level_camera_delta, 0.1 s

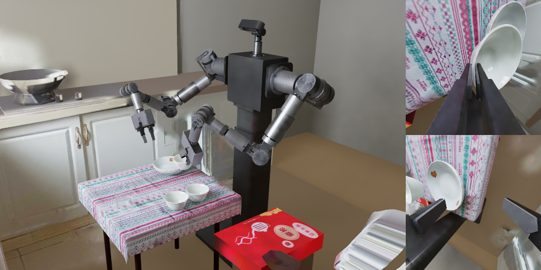R -297 746 1971, 30 90 -30, -62 43 66, 79. L -74 770 1718, -18 87 46, -40 -49 77, 4. Camera 878, 0 34 94, 100 0 0

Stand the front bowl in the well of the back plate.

R502502499500500500501 L452497560497491501496
